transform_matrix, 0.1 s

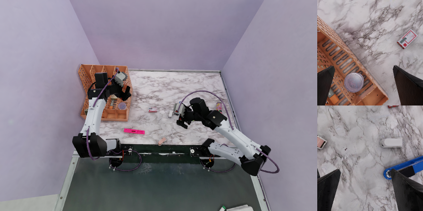R 167 -107 183, 29 69 -67, 95 -25 16, 75. L 333 243 243, 65 -53 -54, -65 -76 -4, 86. Camera -180 34 939, 50 -1 -86, 1 -100 2
right matrix: 0.058 0.955 0.292 0.167 0.681 -0.252 0.687 -0.107 0.730 0.159 -0.665 0.183; gripper: 0.075
left matrix: 0.392 -0.649 0.652 0.333 -0.377 -0.760 -0.530 0.243 0.839 -0.038 -0.543 0.243; gripper: 0.086

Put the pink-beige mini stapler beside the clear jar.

right matrix: -0.104 0.978 0.182 0.149 0.762 -0.039 0.646 -0.090 0.639 0.206 -0.741 0.179; gripper: 0.074
left matrix: 0.335 -0.802 0.494 0.326 -0.570 -0.590 -0.572 0.252 0.750 -0.090 -0.655 0.232; gripper: 0.081
